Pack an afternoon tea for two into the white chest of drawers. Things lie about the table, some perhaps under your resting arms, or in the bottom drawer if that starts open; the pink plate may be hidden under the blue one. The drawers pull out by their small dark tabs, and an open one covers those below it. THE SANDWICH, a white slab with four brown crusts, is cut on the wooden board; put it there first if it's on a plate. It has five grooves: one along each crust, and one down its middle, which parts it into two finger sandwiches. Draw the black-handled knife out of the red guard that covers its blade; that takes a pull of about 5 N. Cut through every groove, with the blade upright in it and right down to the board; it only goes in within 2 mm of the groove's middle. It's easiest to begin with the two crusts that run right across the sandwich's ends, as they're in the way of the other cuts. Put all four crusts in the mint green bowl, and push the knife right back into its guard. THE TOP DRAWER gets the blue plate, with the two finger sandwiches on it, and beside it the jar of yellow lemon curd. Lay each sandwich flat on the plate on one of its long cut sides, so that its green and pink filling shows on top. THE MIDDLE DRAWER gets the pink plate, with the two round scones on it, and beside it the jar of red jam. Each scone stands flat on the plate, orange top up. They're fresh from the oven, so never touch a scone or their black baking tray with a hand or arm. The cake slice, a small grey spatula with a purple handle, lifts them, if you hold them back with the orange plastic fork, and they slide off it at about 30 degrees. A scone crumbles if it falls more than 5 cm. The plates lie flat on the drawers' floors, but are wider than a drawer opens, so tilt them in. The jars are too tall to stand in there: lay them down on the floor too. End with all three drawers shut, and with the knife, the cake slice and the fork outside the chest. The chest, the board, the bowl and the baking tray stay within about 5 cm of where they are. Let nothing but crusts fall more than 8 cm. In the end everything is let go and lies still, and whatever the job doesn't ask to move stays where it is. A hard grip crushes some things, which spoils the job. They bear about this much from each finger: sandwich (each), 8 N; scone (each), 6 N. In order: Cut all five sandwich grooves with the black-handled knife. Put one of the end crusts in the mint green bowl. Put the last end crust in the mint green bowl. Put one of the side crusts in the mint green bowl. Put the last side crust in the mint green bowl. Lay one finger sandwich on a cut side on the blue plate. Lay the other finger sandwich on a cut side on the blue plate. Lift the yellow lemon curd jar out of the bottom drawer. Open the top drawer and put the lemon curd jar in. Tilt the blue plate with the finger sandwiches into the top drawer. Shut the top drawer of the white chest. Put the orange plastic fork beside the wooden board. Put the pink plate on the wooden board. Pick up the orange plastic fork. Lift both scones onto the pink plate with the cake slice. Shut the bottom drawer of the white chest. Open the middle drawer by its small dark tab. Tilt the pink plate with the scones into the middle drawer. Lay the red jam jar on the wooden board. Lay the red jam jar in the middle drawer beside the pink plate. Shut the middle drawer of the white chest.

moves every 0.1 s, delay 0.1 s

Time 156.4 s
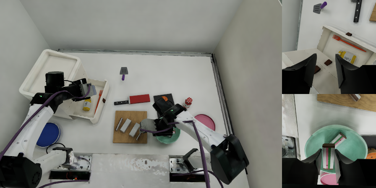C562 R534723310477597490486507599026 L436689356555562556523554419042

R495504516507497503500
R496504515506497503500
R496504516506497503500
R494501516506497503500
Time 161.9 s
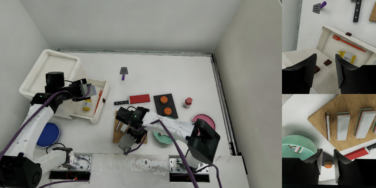C562 R504718312498600500418499557023 L436690356555562556523553418042

R497519495500494497500
R499520494499495496500
R500518494499495496500
R500515495499496497500
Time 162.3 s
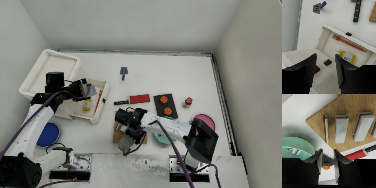C562 R503719312498600500417498555023 L436690356555562556523553418042

R501513496499496497500
R501512496500496497500
R501512496499497497500
R501512495499497497500
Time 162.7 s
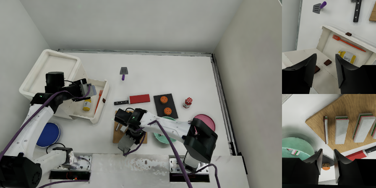C562 R503720312499600500416499555023 L436690356555562556523553418042

R502511496499497498500
R501507497
R500502499
R498499501
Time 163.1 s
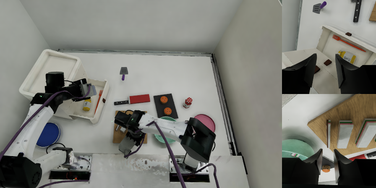C562 R504723311501600499415502552023 L436690356555562556523553418042

hold
hold
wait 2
R497509502501500502500
R494518504502500503500
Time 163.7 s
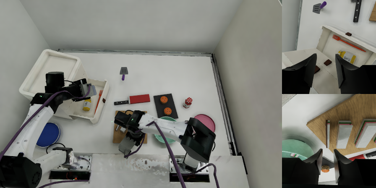C562 R503724311501600499414501552023 L436690356555562556523553418042

R492524505503500504500
R492525505503500504500
R492517505502500504500
R496512503501500502500
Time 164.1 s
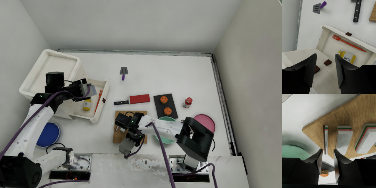C562 R502729311499600501414499552023 L436690356555562556523553418042

R499510501
R504511499499500499500
R507512497499500497500
R509514496498500496500
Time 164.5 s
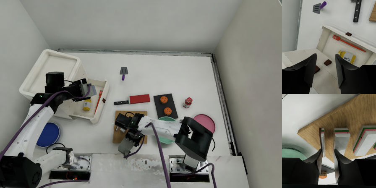C562 R501731312497600502414496551023 L436690356555562556523553418042

R511516496498500496500
R513518496498501495500
R513518496498501495500
R512518496498501495500
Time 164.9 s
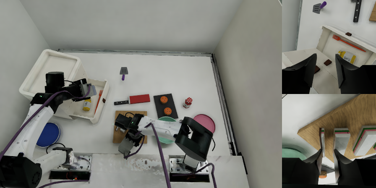C562 R501731312497600503414496551023 L436690356555562556523553418042

R512517496497501495500
R512517496497501495500
R512517496497501496500
R512517496497501496500
R512518496497501496500
R512517496497501495500
R512517495497501495500
R512518495497501495500
R512518496497501495500
R512518496497501495500
R512518496497501495500
R500500500500500500500
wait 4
R505495498499501500500
R509490496498501499500
R511492495497502498500
R511495495497502497500
R511498496496502497500
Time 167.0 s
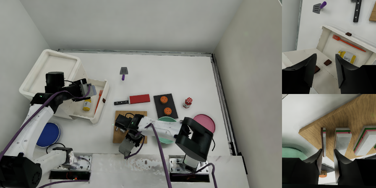C562 R502731312498600503414497551023 L436690356555562556523553418042

R509498497497503498500
R508498497497502498500
R506498497497502499500
R506498497497502499500
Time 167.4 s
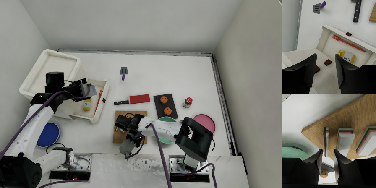C562 R503731311500600502414499551023 L436690356555562556523553418042

R505498497497502499500
R505498497497502499500
R505498497497502499500
R503498498
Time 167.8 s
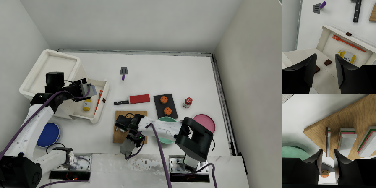C562 R504731311501600501414500551023 L436690356555562556523553418042

R501498500
R499498500
R498498501
R497497501
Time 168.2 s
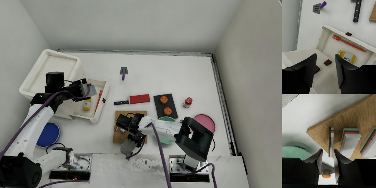C562 R505731310502600499414502552023 L436690356555562556523553418042

R497497501
R497497501
R497498502
R498498501
R498499501
hold
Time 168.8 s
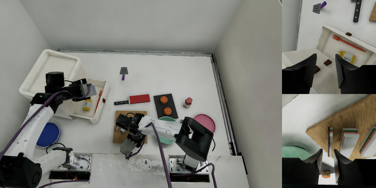C562 R504731310501600499415502552023 L436690356555562556523553418042

hold
R498503502502500502500
R496507502503500503500
R497511502503500502500
R500514501502500500500
R504516500
R506517499500500497500
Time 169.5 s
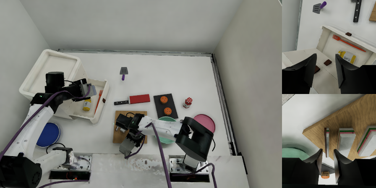C562 R503731311499600500415499553023 L436690356555562556523553418042

R507518498500499496500
R505515499500499497500
R504513499501499498500
R505513499
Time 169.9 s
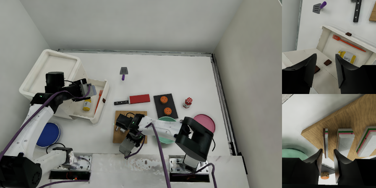C562 R502732311498600501415498553023 L436690356555562556523553418042

R506513499500499497500
R506513499500499497500
R506512499500499497500
R506512499500499497500
R506513499500499497500
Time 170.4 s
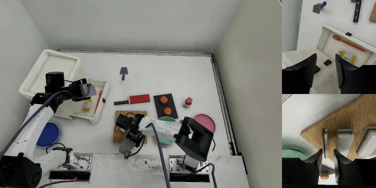C562 R502732311497600501415497553023 L436690356555562556523553418042

R506511499500499497500
R504509499500499497500
R502505501
hold
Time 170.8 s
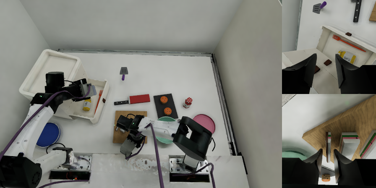C562 R504735311499600500415500553023 L436690356555562556523553418042

hold
hold
hold
R500499499500500500495
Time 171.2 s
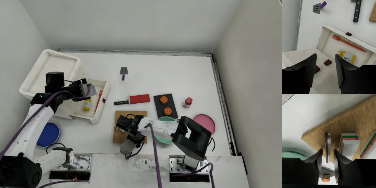C562 R504735311500600500415500553023 L436690356555562556523553418042

R500499499500500500495
R500499499500500500495
R501499500500500500495
R501499500500500500495
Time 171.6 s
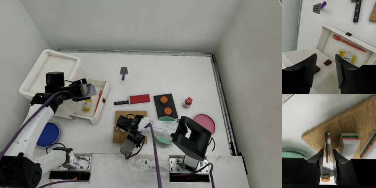C562 R504735311500600500415500553018 L436690356555562556523553418042

R501499500500500500495
R500499499500500500495
R500499499500500500495
hold
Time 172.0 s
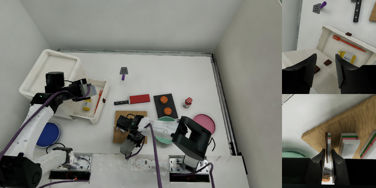C562 R504735311500600500415500553010 L436690356555562556523553418042

hold
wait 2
R500499501500500500495
R500499501500500500495
R500499500500500500495
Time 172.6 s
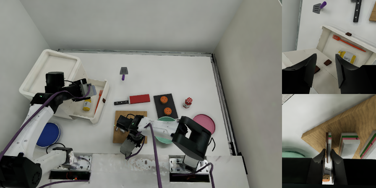C562 R504735311500600501415500553009 L436690356555562556523553418042

R499499500500500500508
hold
R500500500
hold
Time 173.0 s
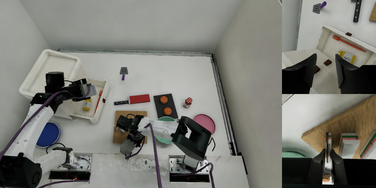C562 R504735311500600501415500553009 L436690356555562556523553418042

R506479497499500498500
R511459495499501496500
R510444498501504499500
R505435503505506503500
R514445506509513505500
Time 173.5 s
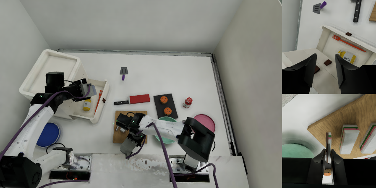C562 R505726311501600501415500553009 L436690356555562556523553418042

R525458507511518504500
R532470507513523505500
R535477506514525506500
R537485506514527507500
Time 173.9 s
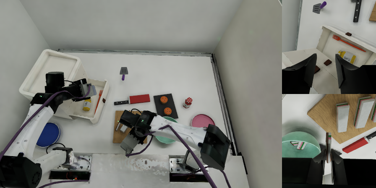C562 R508713312494599511421489561009 L436690356555562556523553418042

R535489507515528508500
R532493508515528510500
R528495510515528512500
R524498511515528514500
